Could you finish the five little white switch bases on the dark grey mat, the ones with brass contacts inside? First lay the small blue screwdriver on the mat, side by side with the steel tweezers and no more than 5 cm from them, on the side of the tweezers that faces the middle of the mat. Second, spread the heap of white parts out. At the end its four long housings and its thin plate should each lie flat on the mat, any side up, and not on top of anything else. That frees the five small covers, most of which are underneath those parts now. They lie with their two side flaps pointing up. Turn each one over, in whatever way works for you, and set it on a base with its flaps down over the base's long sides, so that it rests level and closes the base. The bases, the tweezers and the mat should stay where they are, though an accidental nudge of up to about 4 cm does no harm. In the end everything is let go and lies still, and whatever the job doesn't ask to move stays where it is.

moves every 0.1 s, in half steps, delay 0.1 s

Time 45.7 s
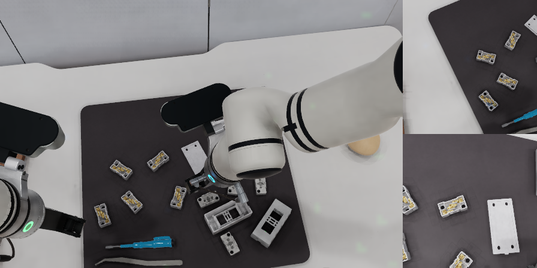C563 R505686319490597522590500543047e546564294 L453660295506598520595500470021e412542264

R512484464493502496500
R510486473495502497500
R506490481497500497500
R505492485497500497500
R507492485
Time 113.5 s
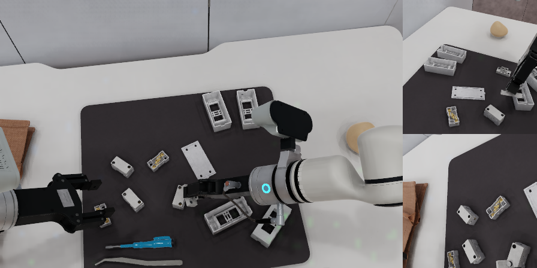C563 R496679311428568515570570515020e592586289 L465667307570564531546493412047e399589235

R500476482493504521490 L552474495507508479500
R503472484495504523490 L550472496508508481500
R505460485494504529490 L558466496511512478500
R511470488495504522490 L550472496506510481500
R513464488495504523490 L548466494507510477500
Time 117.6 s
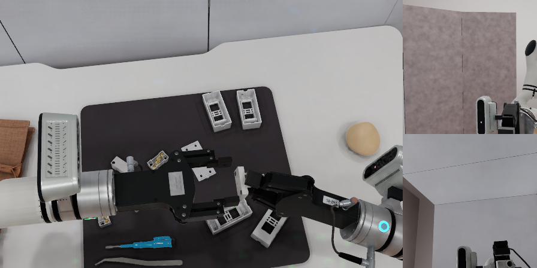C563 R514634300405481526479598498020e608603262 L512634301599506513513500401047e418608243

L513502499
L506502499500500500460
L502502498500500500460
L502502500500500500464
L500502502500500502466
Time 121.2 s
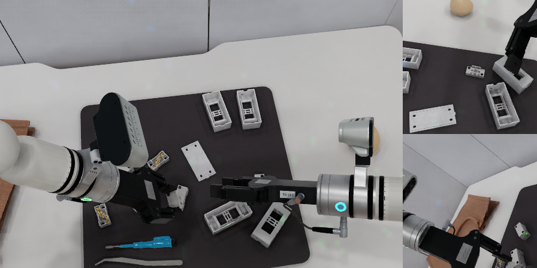C563 R507660308409537519541575552045e610589275 L489675307554583509527493404035e413582264

R506542520515488466500 L437514507494500536490
R506540520515488466500 L436516505494498538490
R506536520513488466500 L434512502494498538490
R509534514513486466500 L434506502492500537490
R513528515511484468500 L430502501492500537490
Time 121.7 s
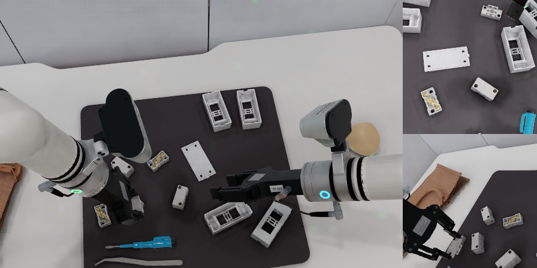C563 R509672312422561516555554564045e605581284 L473679307525597503532495405035e420571273

R516524512509482469500 L431498499492498535490
R517516514511478468500 L431498497492498535490
R517514514511478468500 L433498498492498535490
R515510516511478470500 L449498497494500527490
R514508511508476471500 L461498500495500522490
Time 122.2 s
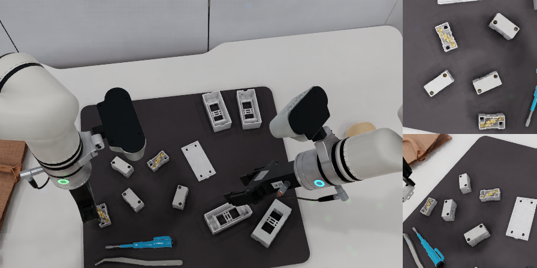C563 R516679314441580510557532576045e591568294 L455679306494600496535498406035e428566278

R512502509508474473500 L479500502497500512490
R510496508507472475500 L493500503
R515496505505470475500
R515494505505468475500
R513494507505468477500
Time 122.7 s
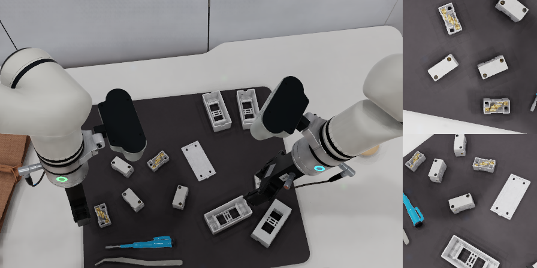C563 R524681316462593503545516588045e571556298 L452679306487599494535499406035e432566280

R517496506503470476500
R518498510503468476500
R516498512505466478500
R515500516504466480500
R517500514504470480500
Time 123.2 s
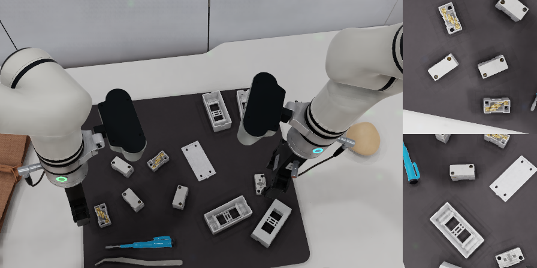C563 R531680319482598499523505597045e555553296 L451679306487599494535499406035e432566280

R510500510503480488500e456506486
R507500506502482490500e464508488
R503500507502484490500
R507500508502484490500
R510502508502486490500
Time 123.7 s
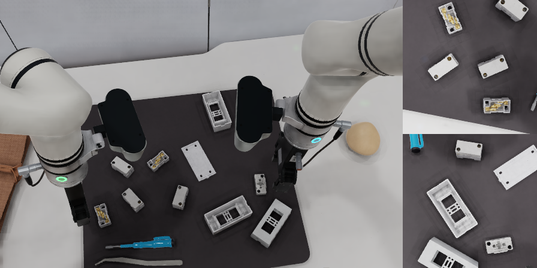C563 R534680322493600499506501600045e546554294 L451679306487599494535499406035e432566280

R511502506502484490500
R509500508502484490500
R507500506501490494500
hold
Re487506495
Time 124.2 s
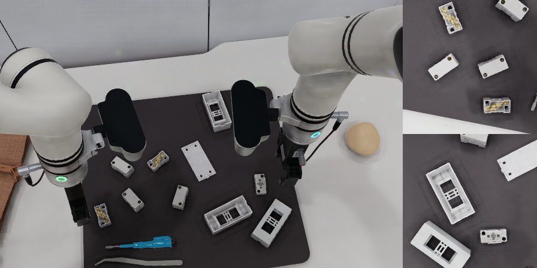C563 R536680324500600501496499600045e543555292 L451679306487599495535499406035e432566280

Re487506493
R495502497
hold
hold
hold
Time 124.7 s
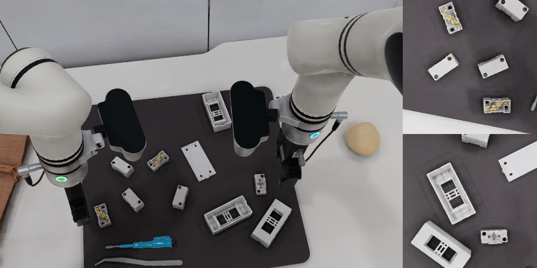C563 R536680324500600501495499600045e542556292 L451679306487599495535499406035e432566280

hold
hold
hold
hold
L514514503
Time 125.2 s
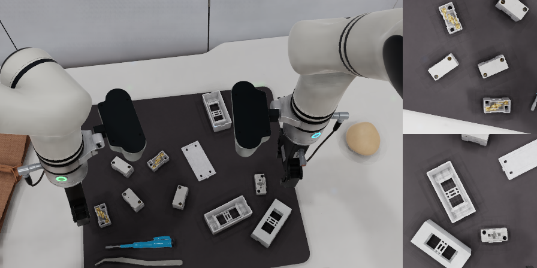C563 R537681324500600500495500600045e542556292 L451679306487599495535499406035e432567280

L527528508
L539542508
L541548511
L529538506
L518526500
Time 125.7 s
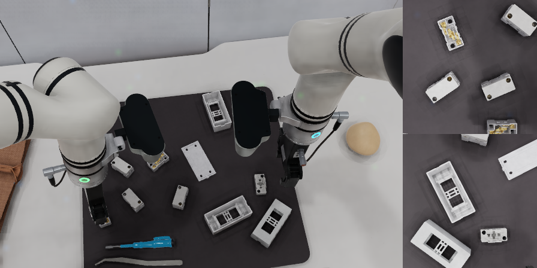C563 R537681324500600501495499600045e542556292 L457687309487599495535500406035e439573281

L508518500
L505516497
L502512498
L500512498
L500510498
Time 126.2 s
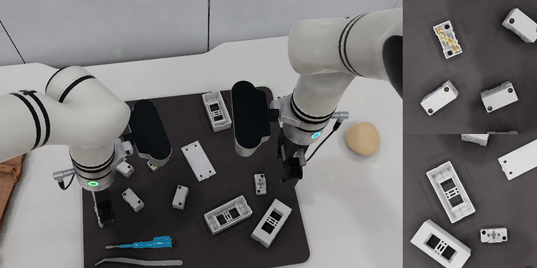C563 R537681324500600501495499600045e541556292 L459691309487599495535500406035e442577281

L503508497
R488514499 L501506496
R476528497 L497504497
R469546491 L497502497
R473550490 L498502498
